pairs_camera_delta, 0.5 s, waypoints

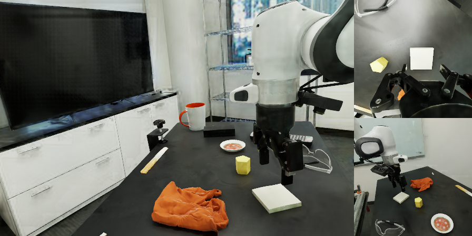R 221 125 522, 12 95 29, 16 27 -95, 88. Camera 362, -11 -95 -29

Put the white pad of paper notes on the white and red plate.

position x=+10 y=+58 z=+16 rotation rx=-0.6 ry=-1.1 rz=+0.2
